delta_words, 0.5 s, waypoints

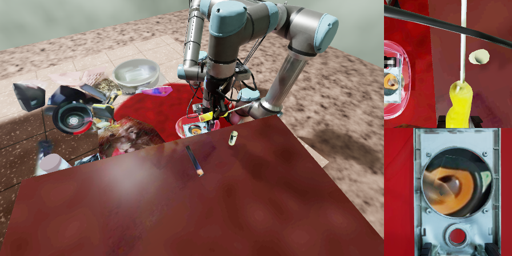R 91 779 648, 0 100 0, -23 0 97, 58. L 78 442 419, 0 100 1, 24 1 -97, 28. Camera 874, 0 78 63, 100 0 0

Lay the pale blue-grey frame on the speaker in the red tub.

R down 6 tipaway 0 open 14 L right 0 close 28
